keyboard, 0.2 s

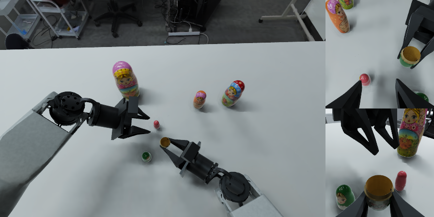R -6 490 119, -81 14 57, 57 -2 82, 26. L -66 457 170, 79 61 2, 3 0 -100, 43. Camera 559, -3 90 44, 100 3 0

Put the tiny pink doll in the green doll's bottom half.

R> x10 L> f16 w18 k1 e1
